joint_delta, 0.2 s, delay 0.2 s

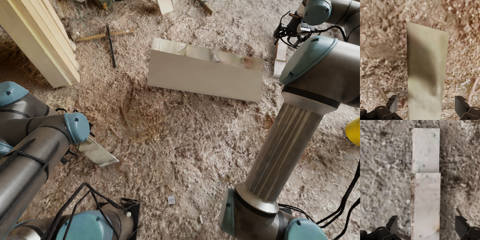R joints 68 -36 52 -106 -90 -10, 809 -459 51, 0 1 -100, 21 98 1, 88. L joints 99 -98 137 -119 -101 135, 276 408 71, -14 -21 -97, 83 -56 0, 88. Camera 95 31 764, 39 2 -92, 3 -100 -1

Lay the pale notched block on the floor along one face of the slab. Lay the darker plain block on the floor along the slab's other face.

R499511514476500506500 L504537514450501504501
